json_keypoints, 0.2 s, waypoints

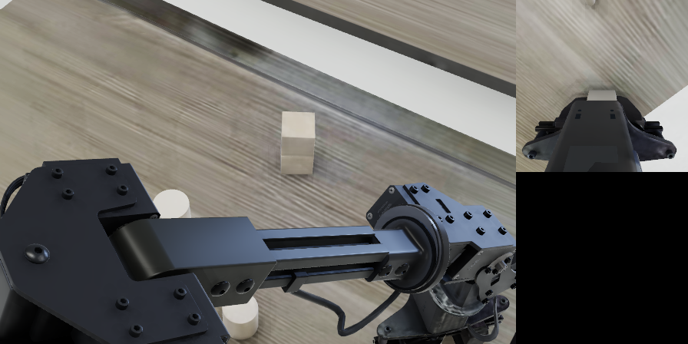R 327 -174 19, 0 0 -100, 72 -69 0, 29. Camera 30 -197 592, 51 32 -80, 54 -84 0
{"arm": {"points": [326.3, -173.5, 138.9, 309.1, -157.0, 18.8, 344.3, -190.5, 19.0]}}

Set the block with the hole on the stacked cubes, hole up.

{"arm": {"points": [331.0, -166.7, 168.7, 317.8, -152.8, 48.8, 344.9, -179.2, 48.7]}}
